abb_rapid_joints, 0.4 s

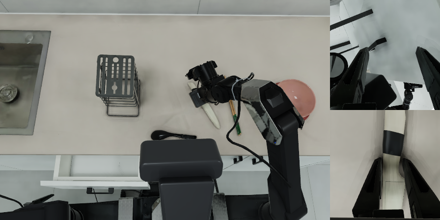R joints 29 125 -79 15 -6 -1, 397 -119 15, 31 16 -94, 46 -89 0, 21. L joints 97 163 -42 25 -32 16, 36 428 -96, 53 -61 -59, 85 36 39, 56. Camera 28 32 939, 33 -2 -94, -3 -100 1
T_ROB_R: MoveAbsJ [29.0,124.6,-78.7,15.2,-6.2,-0.6], vmax, fine, tool0;
T_ROB_R: g_MoveTo 21.4;
T_ROB_L: MoveAbsJ [97.2,162.6,-42.3,24.7,-31.8,16.5], vmax, fine, tool0;
T_ROB_L: g_MoveTo 55.6;

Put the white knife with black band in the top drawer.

T_ROB_R: MoveAbsJ [29.2,120.5,-84.7,25.1,-6.3,-0.4], vmax, fine, tool0;
T_ROB_R: g_MoveTo 0.0;
